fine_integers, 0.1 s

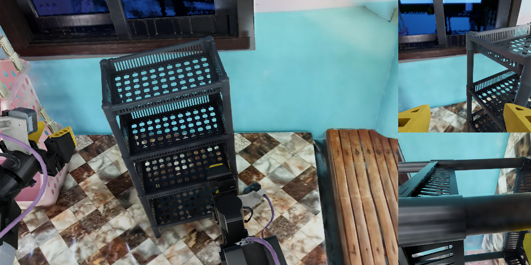R 494 129 175, 80 59 -11, -9 -6 -99, 92. L 287 360 506, 99 10 -8, 10 -99 1, 59. Camera -67 -202 1060, 58 37 -73, 42 -90 -13
49392,12935,17484,-15391,7898,-6947,9229,28665,36002,50627,-22614,-1259,-20829,5871

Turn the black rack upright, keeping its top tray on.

45944,10752,23446,-14077,7295,-7447,9297,28665,36002,50627,-22614,-1259,-20829,5978
